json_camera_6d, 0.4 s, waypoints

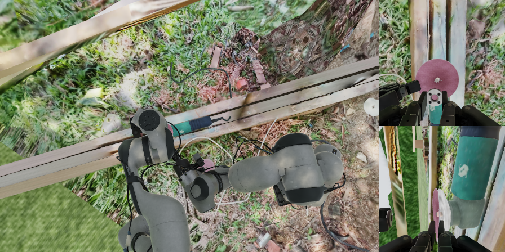R -100 75 1313, -50 -78 38, 15 35 92, 9. L -122 21 1237, 0 11 99, -27 -96 11, 26. Camera 1507, 0 -11 -99
{"right": {"position": [-0.100, 0.075, 1.313], "rotation": [0.850, -0.524, 0.055, 0.155, 0.348, 0.924], "gripper": 0.009}, "left": {"position": [-0.122, 0.021, 1.237], "rotation": [-0.964, 0.265, -0.027, -0.266, -0.958, 0.108], "gripper": 0.026}}

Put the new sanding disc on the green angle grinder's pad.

{"right": {"position": [-0.088, 0.091, 1.304], "rotation": [0.852, -0.520, 0.054, 0.155, 0.349, 0.924], "gripper": 0.010}, "left": {"position": [-0.122, 0.021, 1.237], "rotation": [-0.964, 0.264, -0.027, -0.265, -0.958, 0.108], "gripper": 0.000}}
